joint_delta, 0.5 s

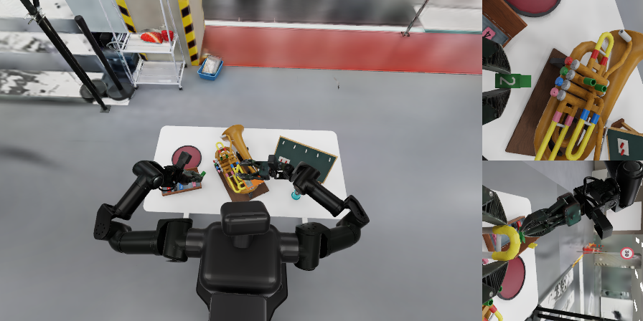R joints -38 -55 48 -121 -52 19 31, 400 39 285, 13 96 -24, 99 -14 0, 45. L joints -6 69 3 -128 83 71 0, 396 245 184, 38 -44 -81, -60 -78 14, 19. Camera -147 -10 1415, 47 3 -88, 5 -100 -1

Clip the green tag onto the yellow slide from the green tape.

R500500500500500500500487 L390546340503236357161487
